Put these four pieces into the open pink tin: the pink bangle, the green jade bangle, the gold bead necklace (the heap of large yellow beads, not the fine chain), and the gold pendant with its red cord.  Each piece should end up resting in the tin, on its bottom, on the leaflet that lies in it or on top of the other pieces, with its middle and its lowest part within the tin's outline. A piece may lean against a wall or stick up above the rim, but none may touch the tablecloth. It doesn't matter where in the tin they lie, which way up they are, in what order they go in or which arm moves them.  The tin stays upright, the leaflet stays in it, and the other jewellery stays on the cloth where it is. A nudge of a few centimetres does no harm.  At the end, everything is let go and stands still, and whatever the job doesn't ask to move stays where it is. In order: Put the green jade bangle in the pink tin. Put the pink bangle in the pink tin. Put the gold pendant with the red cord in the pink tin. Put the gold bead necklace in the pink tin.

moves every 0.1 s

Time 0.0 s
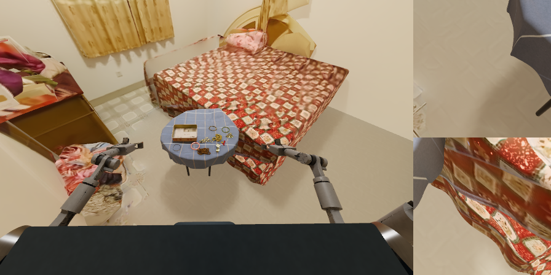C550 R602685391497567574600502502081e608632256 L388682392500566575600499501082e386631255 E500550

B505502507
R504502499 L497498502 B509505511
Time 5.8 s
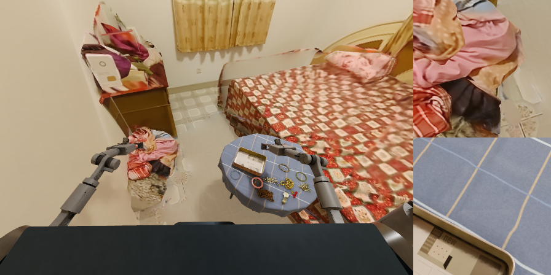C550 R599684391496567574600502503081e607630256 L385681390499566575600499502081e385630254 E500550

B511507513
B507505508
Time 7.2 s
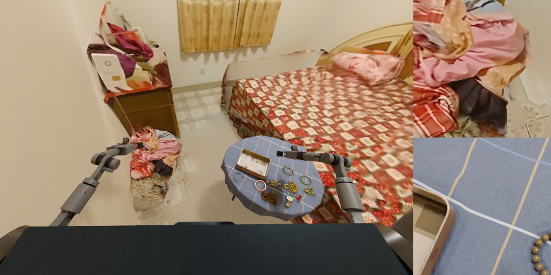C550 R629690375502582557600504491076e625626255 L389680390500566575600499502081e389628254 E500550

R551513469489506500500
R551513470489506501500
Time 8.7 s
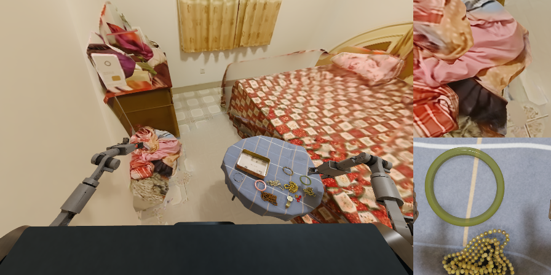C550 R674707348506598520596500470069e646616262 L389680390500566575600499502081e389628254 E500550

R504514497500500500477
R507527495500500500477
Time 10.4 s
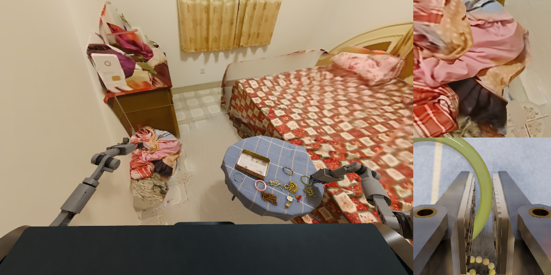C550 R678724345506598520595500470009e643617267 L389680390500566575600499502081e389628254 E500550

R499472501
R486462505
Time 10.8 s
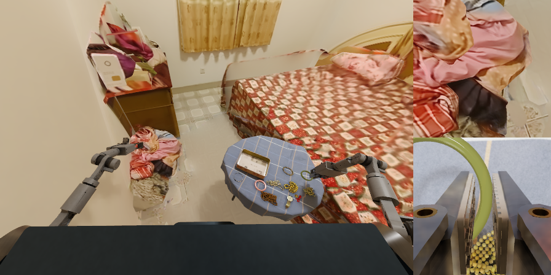C550 R670708348507598520595500470009e643618262 L389680390500566575600499502081e389628254 E500550

R445488519
R438497520
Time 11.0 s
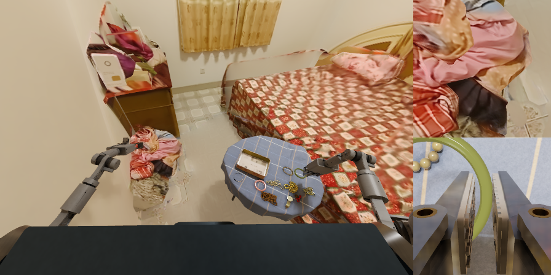C550 R658707351507598519595499469009e639620264 L389680390500566575600499502081e389628254 E500550

R438499522
R437500522
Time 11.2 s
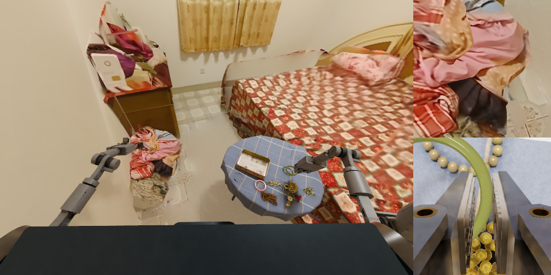C550 R648707354507598520595499469009e634622266 L389680390500566575600499502081e389628254 E500550

R436499522
R437499521
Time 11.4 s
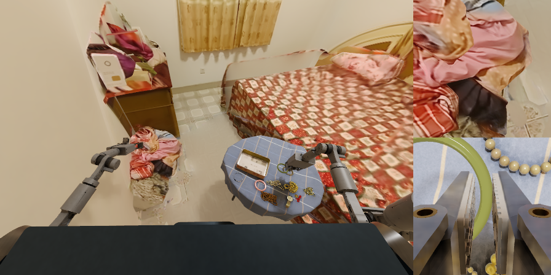C550 R632707360507598520595499470009e625624270 L389680390500566575600499502081e389628254 E500550

R437500521
R437500521
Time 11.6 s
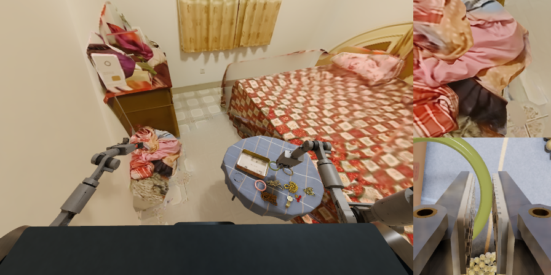C550 R620706364507598520595499470009e617625274 L389680390500566575600499502081e389628254 E500550

R436499521501499501492
R436499521
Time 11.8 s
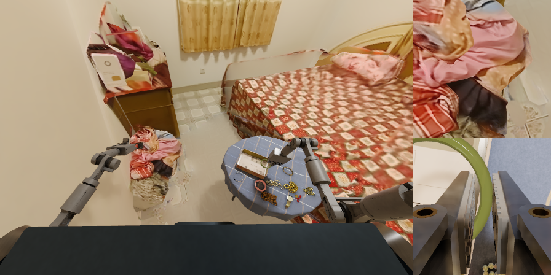C550 R607706368507598520595500470009e610625278 L389680390500566575600499502081e389628254 E500550

R436499520
R439506520
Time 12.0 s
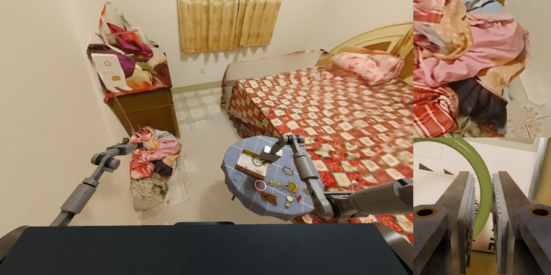C550 R594707372506598520595500470009e602624283 L389680390500566575600499502081e389628254 E500550

R443513519
R463525511
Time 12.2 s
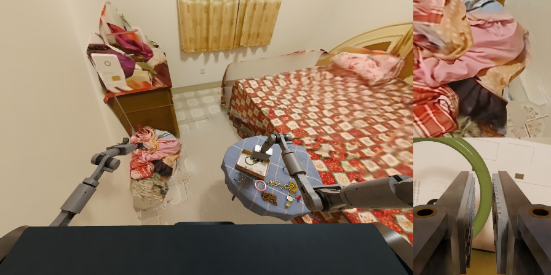C550 R583711375506598521596501470009e595623287 L389680390500566575600499502081e388628254 E500550

R482533505e497494514
R494530500e506496510
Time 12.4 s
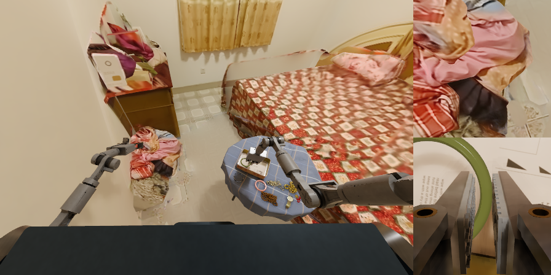C550 R580718375505598520595501470009e594622289 L389680390500566575600499502081e389628254 E500550

R501523500
R500511501500500500518
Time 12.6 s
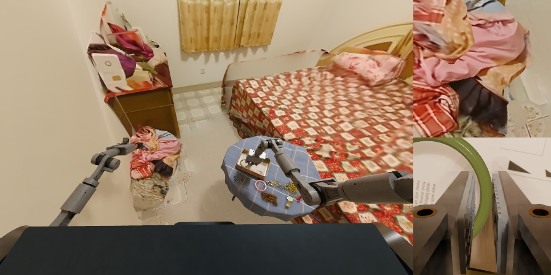C550 R580722375506598520596501470009e594621290 L389680390500566575600499502081e389628254 E500550

R500503500500500500518
R500500500500500500517
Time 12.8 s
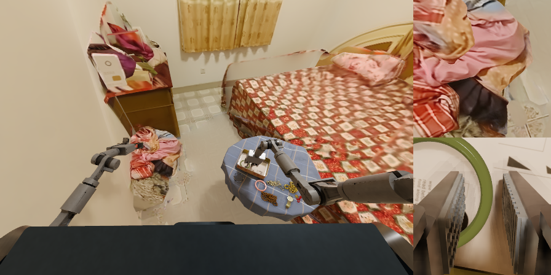C550 R580723375506598520596501470023e594621291 L389680390500566575600499502081e389628254 E500550

R500500500500500500506
hold
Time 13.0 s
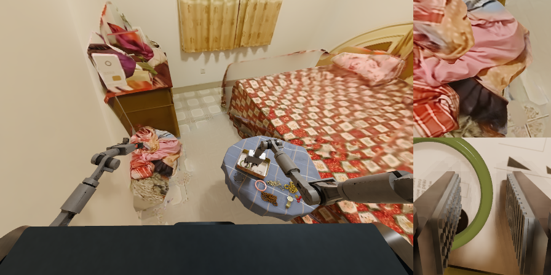C550 R580723375506598520596501470025e594621290 L389680390500566575600499502081e389628254 E500550

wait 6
R500485500
R500471499
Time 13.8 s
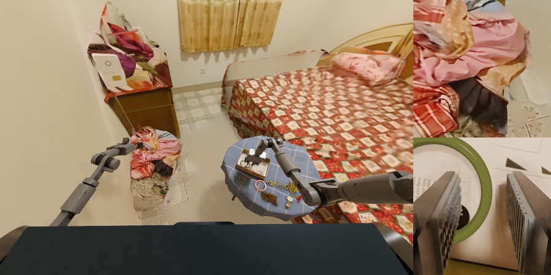C550 R580718375506598520596501471025e595622289 L389680390500566575600499502081e388628254 E500550

R505464487501502500516
R510463473500503499516
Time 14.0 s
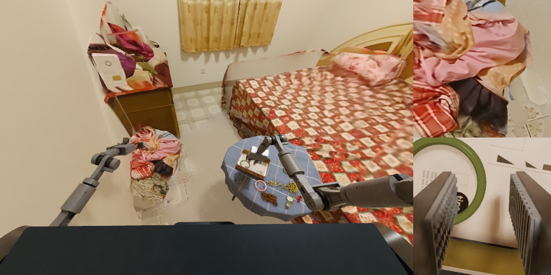C550 R581710372506598520595500469033e597624285 L389680390500566575600499502081e388628254 E500550

R518479454500503499523e528513457
R522494444501503500514e533513446
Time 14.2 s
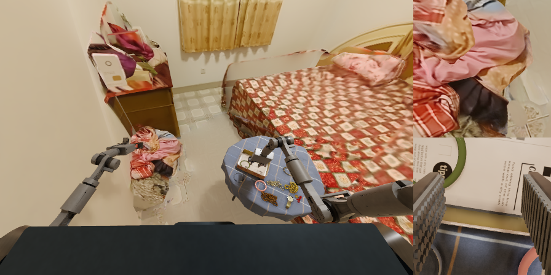C550 R583705366506597522594501467042e601626279 L389680390500566575600499502081e389628254 E500550

R527504436499502499519
R525504437499503500513
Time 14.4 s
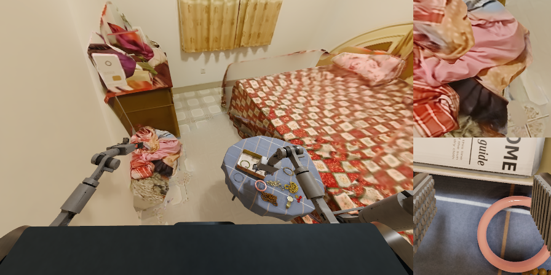C550 R589706353507598521594500465052e607628266 L389680390500566575600499502081e389628254 E500550

R519509452500503500517
R514513466500502499511
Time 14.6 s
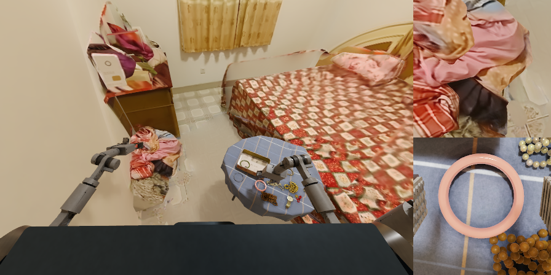C550 R594709340508598520593500463063e611629255 L389680390500566575600499502081e389628254 E500550

R506508483499501500508e511499486
R502503494e509499498
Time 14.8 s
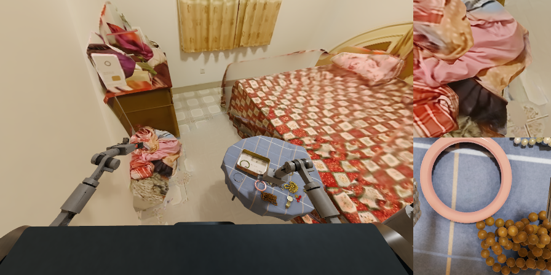C550 R595710337508598519593500463066e612628252 L389680390500566575600499502081e389628254 E500550

hold
hold
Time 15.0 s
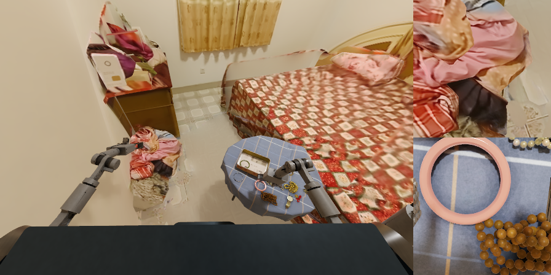C550 R595710337508598519593500463066e613628252 L389680390500566575600499502081e389628254 E500550

hold
R505511498501500500478
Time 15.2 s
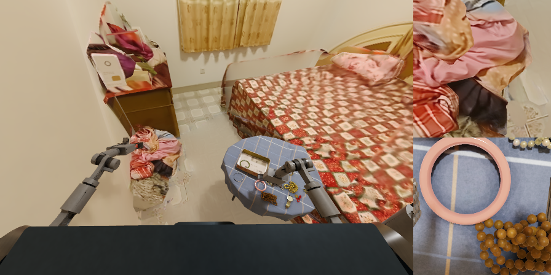C550 R595710338508598520593501463064e613628252 L389680390500566575600499502081e389628254 E500550

R511522497501500500478
R511527496500501500471
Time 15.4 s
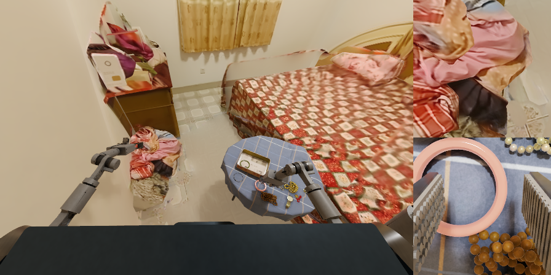C550 R597715337508598521593501462039e614628251 L389680390500566575600499502081e389628254 E500550

R508526496499501500490
R504522498
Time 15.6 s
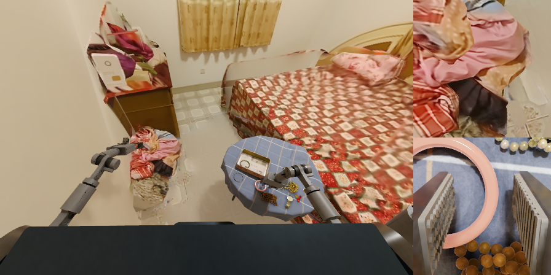C550 R599721336508598520592500462032e614628251 L389680390500566575600499502081e389628254 E500550

R501519499
R500511500500500500469
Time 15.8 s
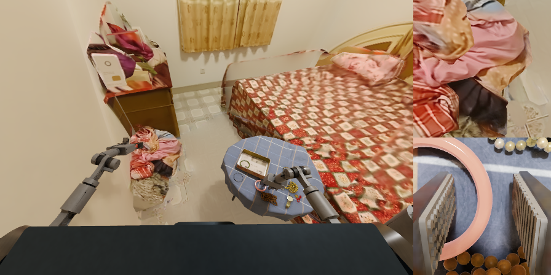C550 R600724336508598520592500461026e614628251 L389680390500566575600499502081e389628254 E500550

R500503499500500500469e505499502
R500500500500499500480e506499501
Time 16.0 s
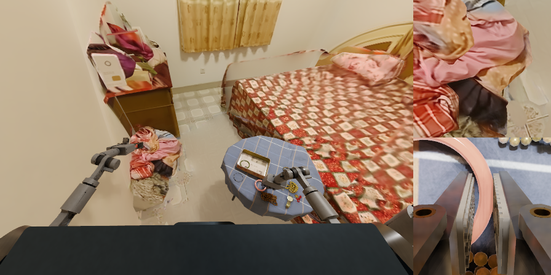C550 R598725336507598520592501462010e614628251 L389680390500566575600499502081e389628254 E500550

R500500500500499500491
R500500500500500500491
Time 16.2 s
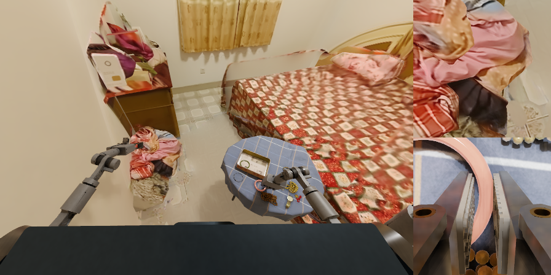C550 R598725336507598520593501462010e615628252 L389680390500566575600499502081e389628254 E500550

R500500500500500500491
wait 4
R500488500
R500475500
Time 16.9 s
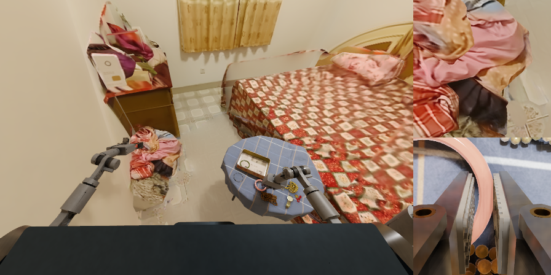C550 R598721336507598520593501463010e615628252 L389680390500566575600499502081e389628254 E500550

R501462511
R502454519
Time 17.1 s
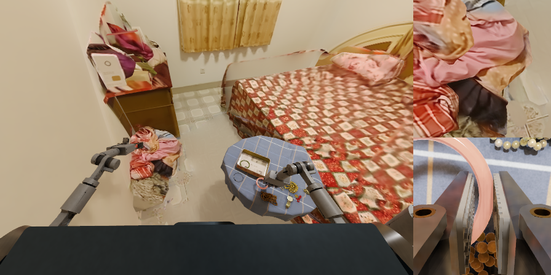C550 R599713337507598519593500463010e617628254 L389680390500566575600499502081e389628254 E500550

R503469540
R504487557
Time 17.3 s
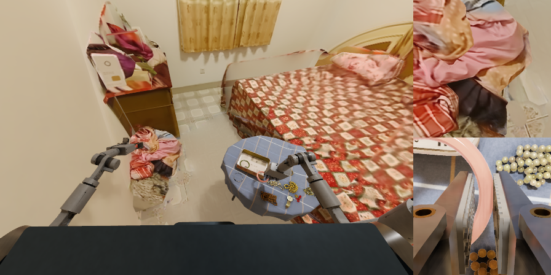C550 R599708344507598519593500462010e617627259 L389680390500566575600499502081e389628254 E500550

R504495563
R504497563
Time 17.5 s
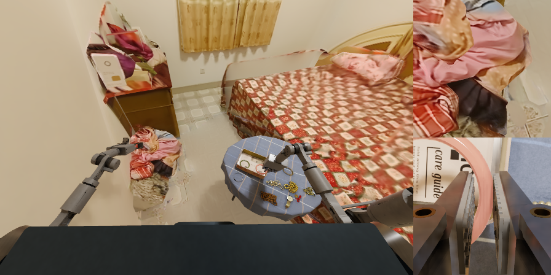C550 R600707360508598519593500462010e615625273 L389680390500566575600499502081e389628254 E500550

R503507557
R503516552
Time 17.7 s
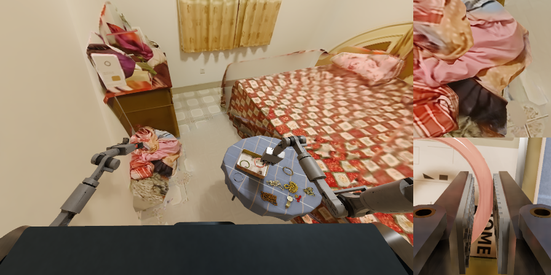C550 R601710371507598520593501463010e613623284 L389680390500566575600499502081e389628254 E500550

R502525530
R500529514
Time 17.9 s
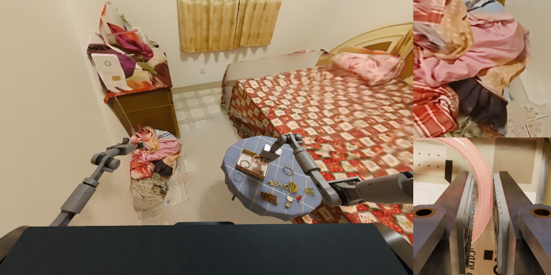C550 R602715378508597521593501463010e611620290 L389680390500566575600499502081e389628254 E500550

R499528502
R499521500
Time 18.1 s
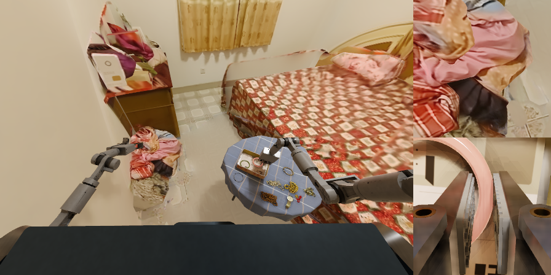C550 R603721377508598520593500462010e610620291 L389680390500566575600499502081e389628254 E500550

R499510501500500500517
R500503500499500499517
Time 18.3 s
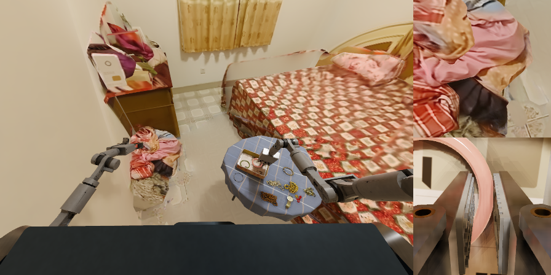C550 R603723377508598520593500462015e609620292 L389680390500566575600499502081e389628254 E500550

R500500500500500500516
R499500501500500500506
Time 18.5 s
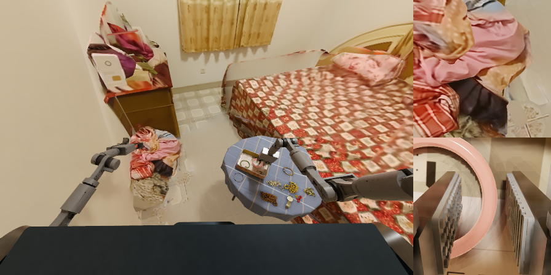C550 R603722378508598520593500462024e609619293 L389680390500566575600499502081e389628254 E500550

hold
hold
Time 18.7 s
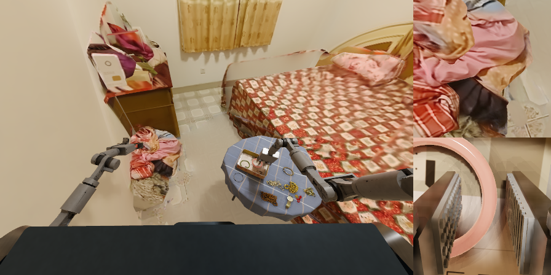C550 R603722378508598520593499462024e609619293 L389680390500566575600499502081e389628254 E500550

hold
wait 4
R500487500
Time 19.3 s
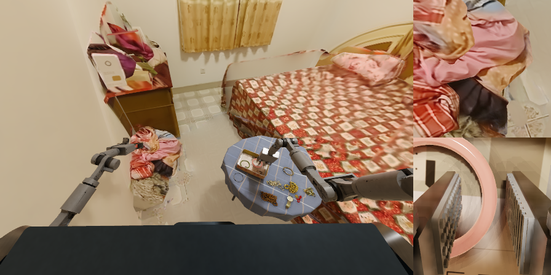C550 R602722378508598519593499462024e609619293 L389680390500566575600499502081e389628254 E500550

R500474499500499500500
R507465492501488500509
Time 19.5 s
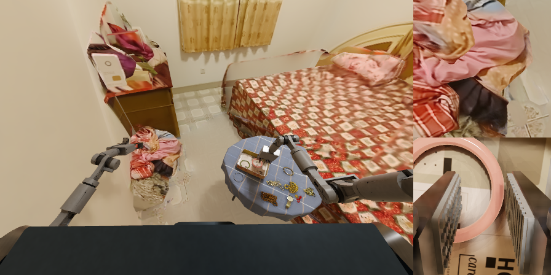C550 R601717378508598520593500463024e610620292 L389680390500566575600499502081e389628254 E500550

R513461484501478500509
R528476467500475500514
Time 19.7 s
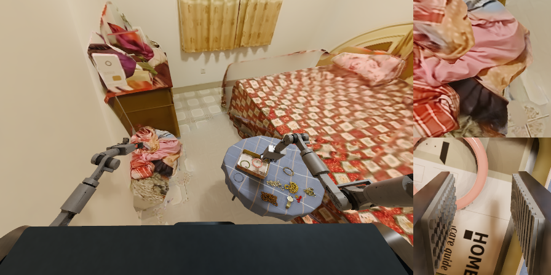C550 R604707373503598522599501483032e621621284 L389680390500566575600499502081e389628254 E500550

R537492455500476500510
R543501447499478499513
